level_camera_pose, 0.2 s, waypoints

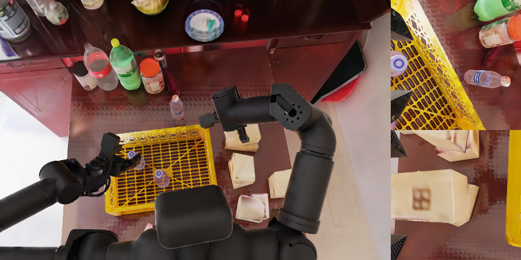R 179 1145 455, 33 94 6, -17 0 99, 103. L -268 1103 345, 26 78 57, 91 0 -42, 72. Camera 1313, -2 93 37, 100 2 0
R545786364533594506483500599103 L433776336526578557591500458072

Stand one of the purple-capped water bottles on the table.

L433780336526579556591501458069
